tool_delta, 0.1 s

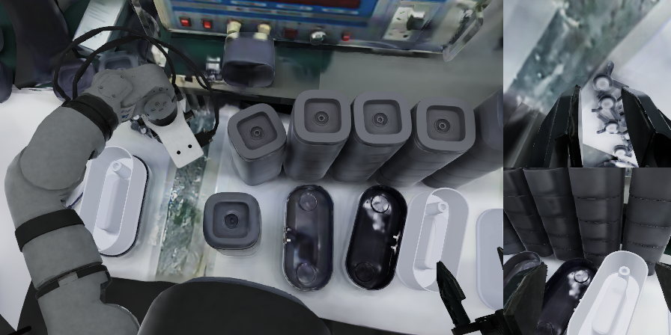R 289 530 10, -23 28 93, 97 6 22, 80. L -137 675 237, 3 100 -5, -86 0 -51, 29. Camera 708, 0 97 25, 100 0 0

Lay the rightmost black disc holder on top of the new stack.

R500500500 L498502506500500499501
